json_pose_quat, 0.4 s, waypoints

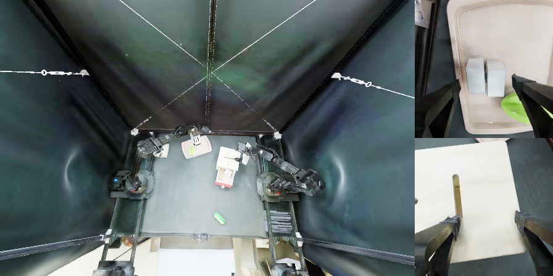R 203 -206 121, 22 66 -72, 95 -31 1, 60. L 338 79 49, 5 -16 -99, -94 -33 1, 59. Camera -218 15 1241, 44 -2 -90, 2 -100 3
{"right": {"position": [0.203, -0.206, 0.121], "rotation": [0.216, -0.750, -0.545, -0.306], "gripper": 0.060}, "left": {"position": [0.338, 0.079, 0.049], "rotation": [0.052, 0.813, -0.576, 0.066], "gripper": 0.059}}

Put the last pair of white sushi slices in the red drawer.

{"right": {"position": [0.195, -0.211, 0.108], "rotation": [0.211, -0.750, -0.557, -0.287]}, "left": {"position": [0.339, 0.078, 0.035], "rotation": [0.052, 0.810, -0.580, 0.066], "gripper": 0.060}}
